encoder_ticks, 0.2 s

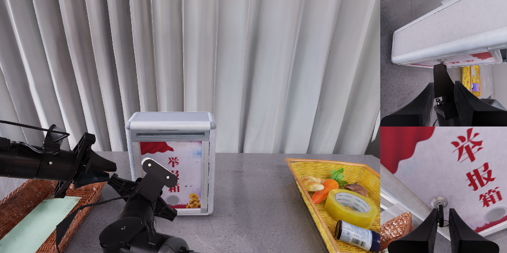R joints 59 128 -103 96 -54 -43, 442 89 134, 97 5 -25, -11 -82 -56, 13. L joints 7 94 -78 -63 63 12, 407 167 196, 48 -73 -49, -1 -56 83, 25. Camera 20 -5 461, 92 -2 -38, -2 -100 0
2722,3507,873,3139,1436,1553,13,2129,3120,1157,1326,2759,2188,25

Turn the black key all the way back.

2707,3490,936,2999,1478,1739,0,2129,3122,1155,1324,2767,2191,25
